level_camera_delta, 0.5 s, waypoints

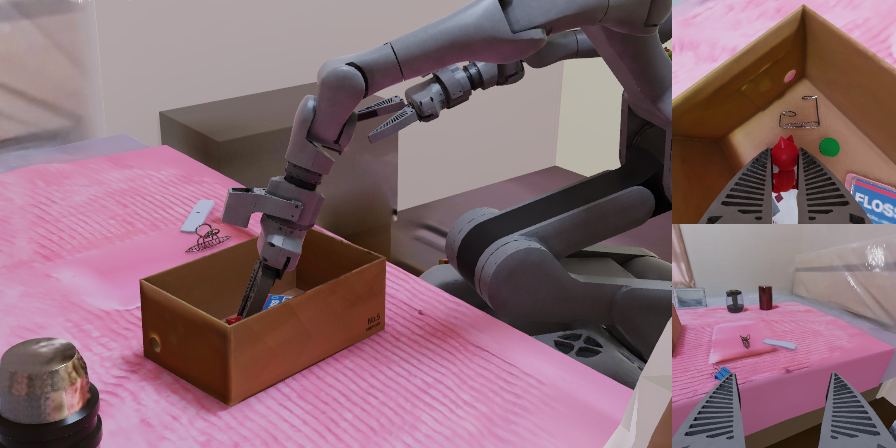R 58 671 2144, -90 37 -24, -27 -3 96, 119. L -143 774 1453, -37 91 -19, -14 14 98, 33. Camera 833, 0 38 92, 100 0 0

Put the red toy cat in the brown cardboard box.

L498509500500500500467
